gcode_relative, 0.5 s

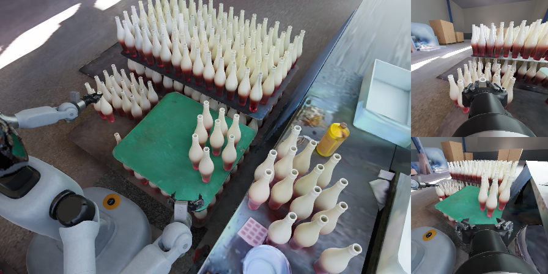R 296 -445 199, 74 31 -59, 38 -93 -1, 102. L 718 430 40, 90 13 -41, 15 -99 1, 27. Camera -108 -730 1271, 53 26 -81, 43 -90 0

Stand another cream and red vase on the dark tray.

T2 G91 G1 X27.6 Y20.7 Z-43.2 A-0.3 B0.2 C1.3 S0.0
